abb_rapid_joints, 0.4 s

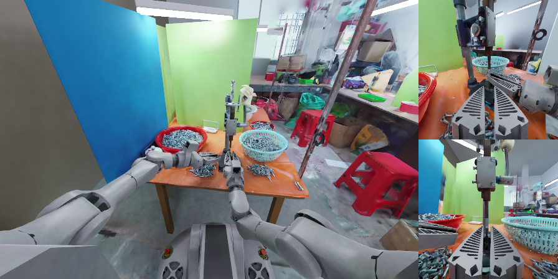R joints -58 4 -36 -21 13 49 -26, 482 -91 85, 99 0 11, 0 -100 0, 18. L joints 51 24 34 -58 -25 2 -44, 445 -10 88, 50 -81 -30, -85 -53 0, 25. Base. Camera -241 23 594, 87 1 -50, 1 -100 0
T_ROB_R: MoveAbsJ [-57.6,4.2,-36.5,-20.8,13.2,49.3,-25.7], vmax, fine, tool0;
T_ROB_R: g_MoveTo 18.1;
T_ROB_L: MoveAbsJ [51.1,23.9,34.5,-57.8,-24.6,1.7,-44.0], vmax, fine, tool0;
T_ROB_L: g_MoveTo 25.3;
Set_base [0.0,0.0,0.0];

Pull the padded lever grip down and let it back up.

T_ROB_R: MoveAbsJ [-65.8,-1.8,-36.6,-41.2,11.3,39.3,-28.1], vmax, fine, tool0;
T_ROB_R: g_MoveTo 19.0;
T_ROB_L: g_MoveTo 26.5;
Set_base [-0.1,0.1,0.0];
